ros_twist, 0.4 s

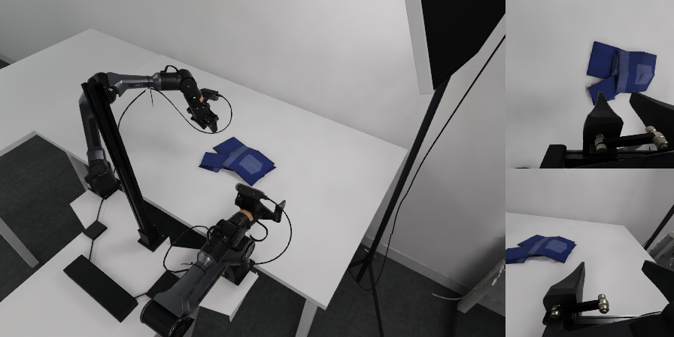R 179 -289 144, 94 2 -33, 5 -99 11, 100. L 339 68 152, 23 -18 -96, -6 -98 17, 46. Camera -423 -622 1002, 58 37 -73, 55 -83 1

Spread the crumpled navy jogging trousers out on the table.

right_twist: {linear: {x: 0.000, y: 0.000, z: 0.000}, angular: {x: 0.00, y: 0.00, z: 0.00}}
right_gripper: {position: 0.100}
left_twist: {linear: {x: 0.005, y: -0.074, z: -0.090}, angular: {x: 0.11, y: 0.19, z: -0.01}}
left_gripper: {position: 0.040}
